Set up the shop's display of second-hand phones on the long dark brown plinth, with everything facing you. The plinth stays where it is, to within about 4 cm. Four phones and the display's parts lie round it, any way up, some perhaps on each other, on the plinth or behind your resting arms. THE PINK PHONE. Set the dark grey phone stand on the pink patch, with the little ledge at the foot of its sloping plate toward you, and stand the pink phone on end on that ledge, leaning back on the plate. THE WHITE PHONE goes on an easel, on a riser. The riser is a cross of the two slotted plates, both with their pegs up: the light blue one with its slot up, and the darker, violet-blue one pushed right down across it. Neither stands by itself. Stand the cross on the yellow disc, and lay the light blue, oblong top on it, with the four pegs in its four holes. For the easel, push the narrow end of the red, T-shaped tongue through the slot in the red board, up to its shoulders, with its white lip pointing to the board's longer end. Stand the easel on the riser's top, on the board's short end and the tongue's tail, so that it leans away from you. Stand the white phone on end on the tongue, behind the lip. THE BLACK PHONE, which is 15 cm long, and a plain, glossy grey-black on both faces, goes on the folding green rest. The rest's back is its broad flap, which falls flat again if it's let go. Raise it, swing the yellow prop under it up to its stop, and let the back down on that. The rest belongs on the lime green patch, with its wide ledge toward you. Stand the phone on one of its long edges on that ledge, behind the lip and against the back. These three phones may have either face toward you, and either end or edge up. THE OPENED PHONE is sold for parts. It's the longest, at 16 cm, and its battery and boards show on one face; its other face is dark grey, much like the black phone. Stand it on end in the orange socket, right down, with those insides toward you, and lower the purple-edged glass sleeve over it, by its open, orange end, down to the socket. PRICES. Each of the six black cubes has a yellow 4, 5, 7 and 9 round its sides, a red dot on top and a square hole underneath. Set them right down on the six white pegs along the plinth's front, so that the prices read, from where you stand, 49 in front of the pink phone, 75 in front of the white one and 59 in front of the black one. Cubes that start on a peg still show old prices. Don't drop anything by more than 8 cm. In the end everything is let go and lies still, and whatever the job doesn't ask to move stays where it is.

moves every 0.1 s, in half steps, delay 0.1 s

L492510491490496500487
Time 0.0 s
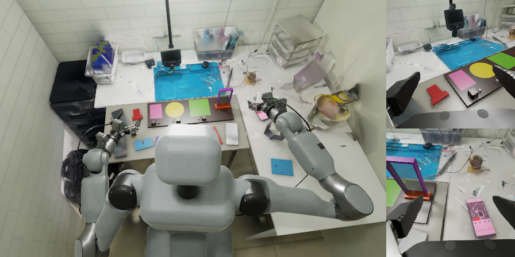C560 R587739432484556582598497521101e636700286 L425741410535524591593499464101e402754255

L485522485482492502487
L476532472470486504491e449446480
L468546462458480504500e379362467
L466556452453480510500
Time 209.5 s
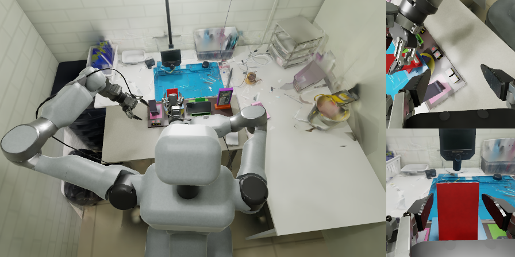C560 R473746451489526596599501511076e571708377 L443737408555584502459529413074e365664325

hold
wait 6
R502496479492500500500
R504490458485500499500
R517476443482496500500e525434501
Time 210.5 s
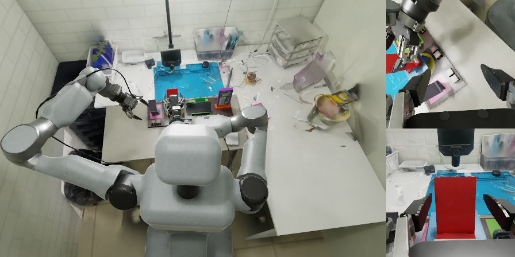C560 R474747448490531594599501510079e573706377 L443737408555584502459529413074e365664325

R535478434476494501500e548414494
R578486460484490503500
R606508480487484509500
R631528490487486509500e660468404
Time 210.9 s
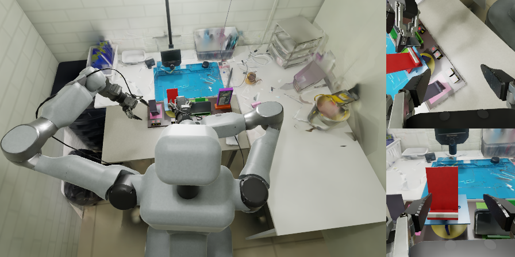C560 R486746438483544588599506516079e588696372 L443737408555584502459529413074e365664325

R624526487491488506500e639464392
R626526489495490503500
R627530491495490503500
R629532492494492501500
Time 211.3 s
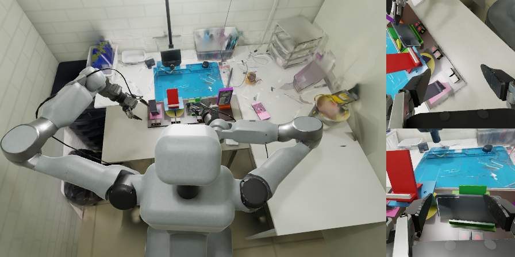C560 R511752436472549583596512525079e617692349 L443737408555584502459529413074e365664325

R629530494496494501500
R630530498498496500500
R635534499498498498500
R635534501499498496500
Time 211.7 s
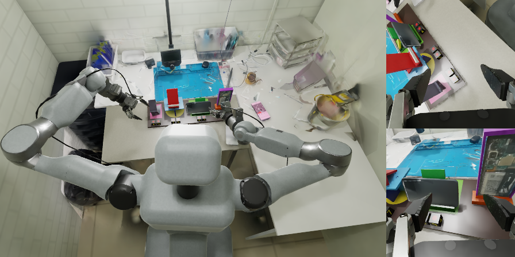C560 R536759434466551579594514531079e631691322 L443737408555584502459529413074e365664325

R635534501499498496500
R637536501501500496500
R637536503503500495500
R637538501503500493500
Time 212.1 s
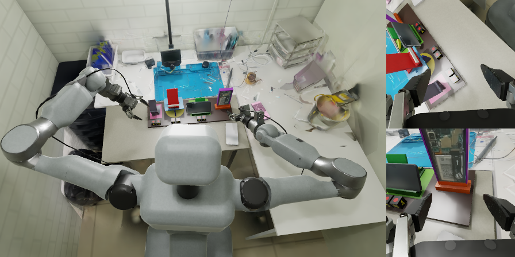C560 R562765433464551578593512535079e636692304 L443737408555584502459529413074e365664325

R639540500502502491500
R637540501502504491500
R637540501504504491500
R633538500504502491500
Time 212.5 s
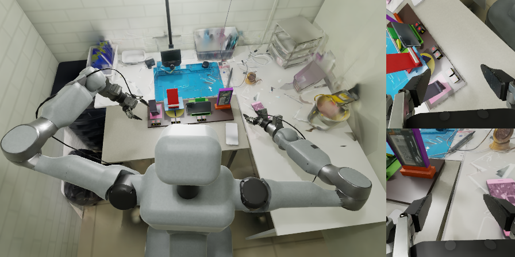C560 R588772433466550580593507536079e636693295 L443737408555584502459529413074e365664325

R632540498504502491500
R606532499502504491500
R580528500501504494500
R535512503
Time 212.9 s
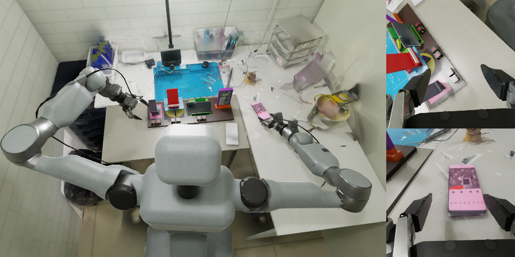C560 R610779432469549581594501535079e636693294 L443737408555584502459529413074e365664325

R516508501
hold
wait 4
R495510515
R490518529
